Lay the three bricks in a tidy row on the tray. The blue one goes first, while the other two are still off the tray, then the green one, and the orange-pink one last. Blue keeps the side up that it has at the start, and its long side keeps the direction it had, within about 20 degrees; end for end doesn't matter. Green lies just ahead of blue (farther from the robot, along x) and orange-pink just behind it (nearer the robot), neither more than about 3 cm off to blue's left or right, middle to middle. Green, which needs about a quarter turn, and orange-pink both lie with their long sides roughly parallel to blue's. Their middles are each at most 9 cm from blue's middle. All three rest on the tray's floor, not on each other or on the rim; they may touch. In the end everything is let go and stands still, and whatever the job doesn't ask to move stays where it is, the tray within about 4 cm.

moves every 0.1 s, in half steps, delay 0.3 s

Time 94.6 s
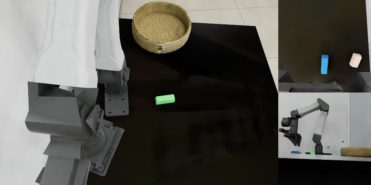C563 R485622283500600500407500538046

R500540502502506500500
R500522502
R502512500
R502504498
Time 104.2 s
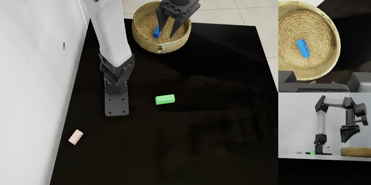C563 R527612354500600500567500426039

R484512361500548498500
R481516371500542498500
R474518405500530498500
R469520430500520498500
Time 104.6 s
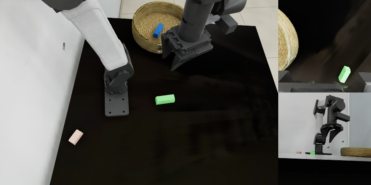C563 R525614328500600500533500406045

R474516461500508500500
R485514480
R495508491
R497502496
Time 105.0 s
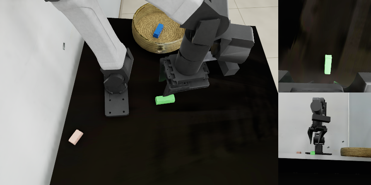C563 R520618314498600501514501401045

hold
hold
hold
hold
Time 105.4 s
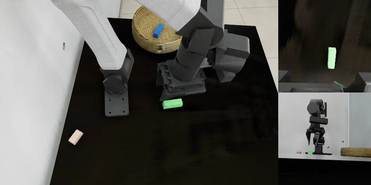C563 R520619313498600501515501401045

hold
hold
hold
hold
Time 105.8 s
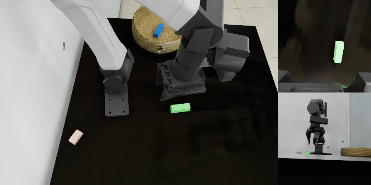C563 R520619313499600500516501401045

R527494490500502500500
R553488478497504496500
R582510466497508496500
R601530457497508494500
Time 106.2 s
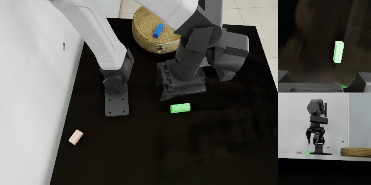C563 R520619313499600500516501401045

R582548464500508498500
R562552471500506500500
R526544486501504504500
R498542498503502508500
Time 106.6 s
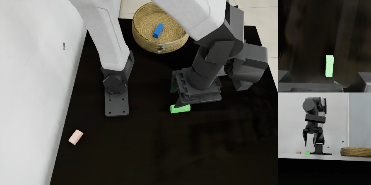C563 R533625308501600500512500401045

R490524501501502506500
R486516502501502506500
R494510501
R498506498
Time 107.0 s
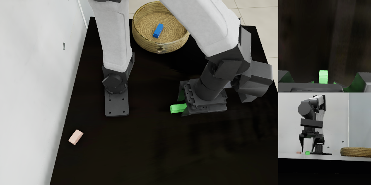C563 R536631306501600500511500401045

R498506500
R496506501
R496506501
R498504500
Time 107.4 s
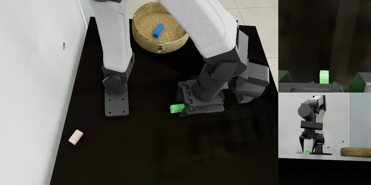C563 R535632306500600500511500401045

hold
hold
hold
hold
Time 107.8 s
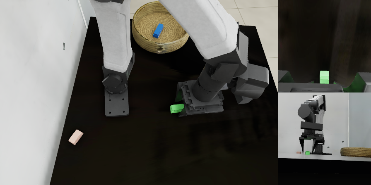C563 R534632307499600500511501401045

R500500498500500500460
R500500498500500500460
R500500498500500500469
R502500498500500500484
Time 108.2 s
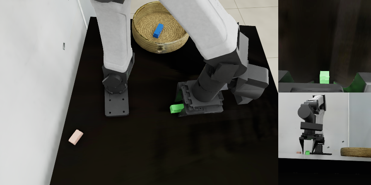C563 R534633307498600501510501401038

R502500500500500500485
R500500500500500500485
R519472495499500492490
R539444490495498482490
R542404522495486481490
R542372554495474481490
R539374612499456482490
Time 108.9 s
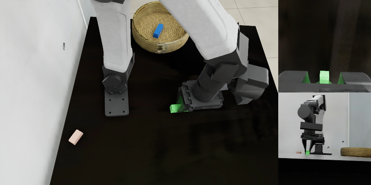C563 R534631307498600501510501400015

R538392648501444482490
R525434672502438488490
R514464680503438493490
R502480682503440495490
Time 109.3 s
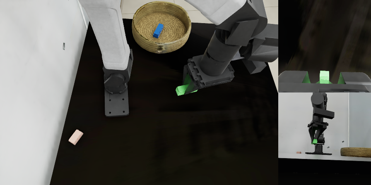C563 R537616318500600499528499404015

R492486681504440497490
R483486674504440497490
R481484671506442497490
R483496642506452497490
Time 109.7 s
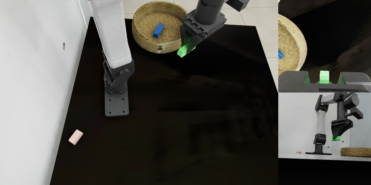C563 R539611347502600500565499424015

R483508616506460497490
R479532562500474502490
R480548529497484505490
R483536509497492505490
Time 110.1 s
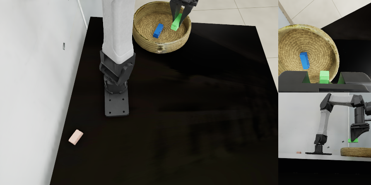C563 R535612372501600500586499449015

R481528497495494507490
R488512502499494504490
R491506505
R490504503500494502490
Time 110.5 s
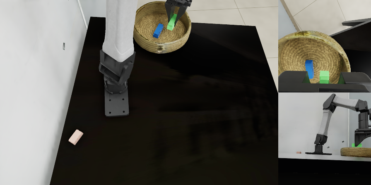C563 R533619377500600499589500455015

R490504503
R490504503
R490502503500494502490
R490502503
R494502503
hold
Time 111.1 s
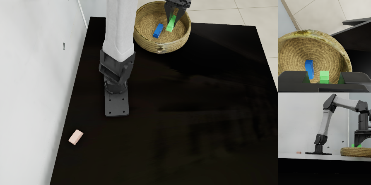C563 R533619377499600498590500456015

hold
hold
R496510501
R494522501
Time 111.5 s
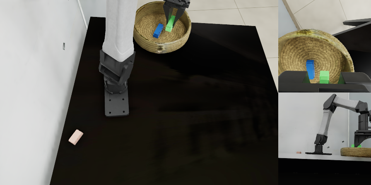C563 R532620377499600498590500457015

R494534499
R494542499
R495540497
R495536497
R496526499
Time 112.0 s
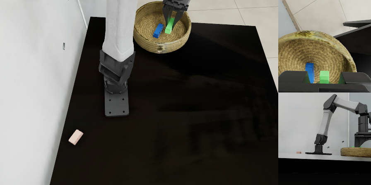C563 R532624378500600499591500458015

R498520498
R496512499
R498506498
hold
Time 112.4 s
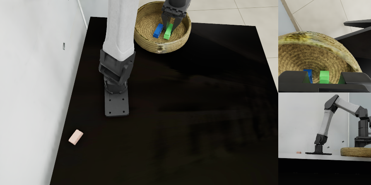C563 R532630378500600499591500458015

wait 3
R498502500500502500516
R498502500500502500516
R498502500500502500515
hold
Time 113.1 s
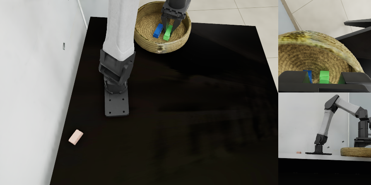C563 R532630377499600498591500458015

hold
hold
hold
R512470514507500495500
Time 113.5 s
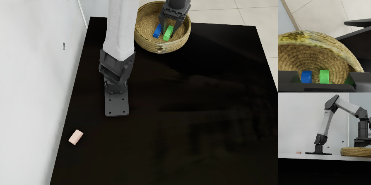C563 R531631377499600498590500457031

R522440529515500490500
R522400515515508490500
R520366501516516487500
R504376443513546490500
R492402394509572493500
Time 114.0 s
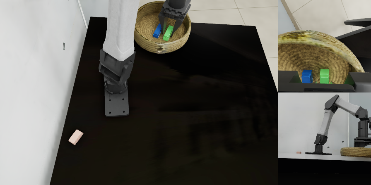C563 R531627377499600497590500457031

R487442354504596497500
R479472341502606500500
R479486345502610498500
R477488346501610496500
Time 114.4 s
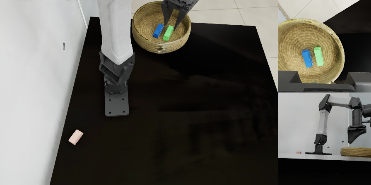C563 R530611362500600500573500431031

R478490350501608494505
R476494354501604494505
R471496359499602496506
R466498364499600496500
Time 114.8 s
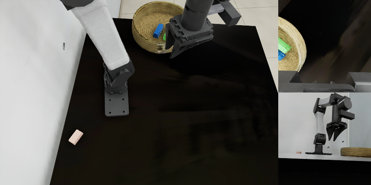C563 R527611335500600500516500401032

R447500372500598498506
R432502379498596498500
R412504394498594498505
R401508403498594498500
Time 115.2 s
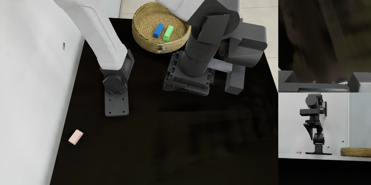C563 R521612311499600500453500412039

R384510424498594498500
R374512440498594500500
R365516465500594500500
R362518480500594500500
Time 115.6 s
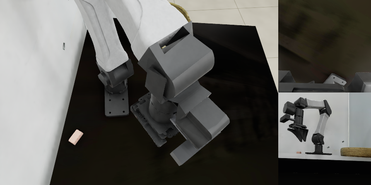C563 R505613293499600500410500455043

R353508479496590501500
R348496468490588503500
R371500477492570503500
R392502482492556503500
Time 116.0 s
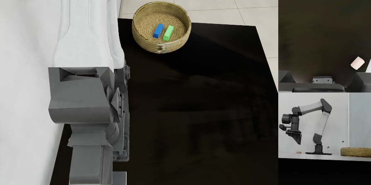C563 R485616288500600501400500508043

R435508497498534502500
R464508501500520500500
R479500497496508503500
R483498494496506503500
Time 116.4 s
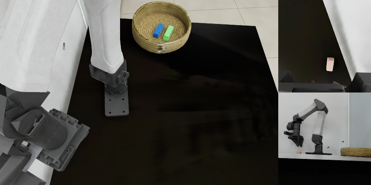C563 R466620287501600502412500548043

R483498494496506503500
R483498496496506503500
R483498496496506503500
R483498496496506503500
R483498496498506502500
R483498496498506502500
R483498496498506502500
R485498496498506502500
R485498496498506502500
R485498496498506502500
R485498496498506502500
R485498496498506502500
R485498496498506502500
R484522502500508500500
R483546507504510497500
R481564507506512497500
R479582507505514495500
R474584502504514497500
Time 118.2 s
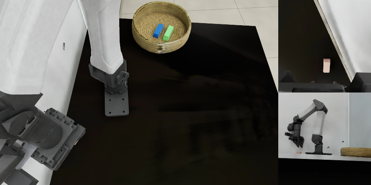C563 R465621287501600502414500551043

R471586498502514498500
R469582492502514498500
R464580487500514500500
R464580487500514500500
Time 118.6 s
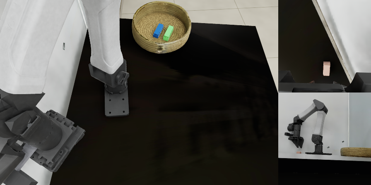C563 R464622286499600500414500551043

R464580487500514500500
R464580487500514500500
R464580487500514500500
R464580487500514500500
R464580487500514500500
R464580487500514500500
R464580487500514500500
R464580487500514500500
R464580487500514500500
R464580487500514500500
R464580487500514500500
R464580487500514500500
R500500500500500500500
hold
R502502502
R505504503
R505504503
R510506511
R512506510
R512504512
R512504514
R512504514
R512504514
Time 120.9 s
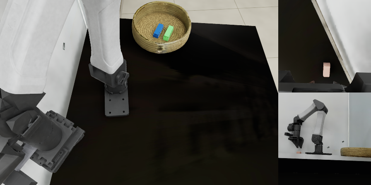C563 R464622286499600499414500551043

R515506520502500500496
R518508526498498502500
R514506524483496511500
R500500500500500500500
R500500500500500500500
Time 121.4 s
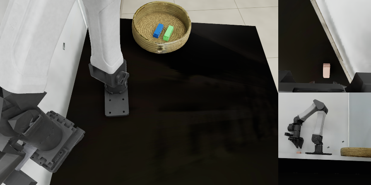C563 R464623286498600498414499551040

R497498480
R495498479496496503500
R503494481
R504494483
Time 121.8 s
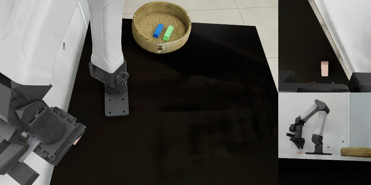C563 R464624288497600497415499553038

R504494483
R504494483498494502500
R504494483498494502500
R502494484496494503500
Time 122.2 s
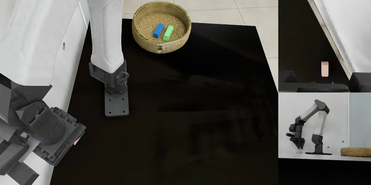C563 R464624288497600497416499554038

R503494481498486502500
R506494483498482502500
R506492485498460502500
R506488487499436504500
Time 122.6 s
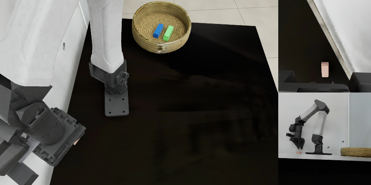C563 R464624288497600496416499554038

R503486490499408506500
R497484494501392506500
R495484497503380506513
R494484499505374503513
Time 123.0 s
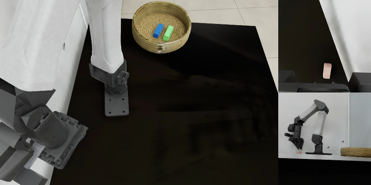C563 R465625287497600497408499539038

R494486499505372503515
R492486497504372501509
R491488495504378501506
R493490495504382501500
